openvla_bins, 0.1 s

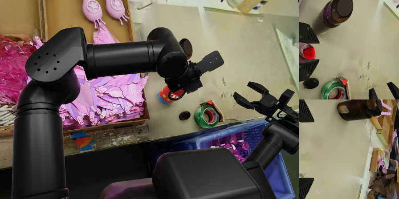R 427 -62 973, -61 -58 53, 79 -46 41, 108. L 154 -74 794, 18 -6 98, 47 88 -3, 34. Camera 859, 37 -23 -90

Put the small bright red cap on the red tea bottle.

128 128 128 128 128 128 255 128 128 128 128 128 128 39
